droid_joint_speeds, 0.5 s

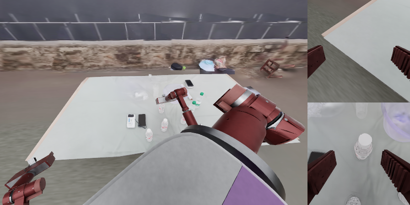R joints 99 -77 -72 -105 4 83 10, 483 -520 229, 51 -25 -82, -43 -90 0, 62. L joints 74 89 -78 -82 9 45 -16, 641 412 190, 80 1 -60, 0 -100 -1, 92. Base. Head -40 48. Camera 46 -39 927, 51 -43 -74, -64 -77 0

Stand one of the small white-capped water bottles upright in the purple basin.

[0.08, 0.06, 0.03, 0.42, 0.05, -0.33, -0.06, 0.39, 0.00, 0.00, 0.00, 0.00, 0.00, 0.00, 0.00, 0.00, 0.000, 0.000, 0.000, 0.00, 0.00]
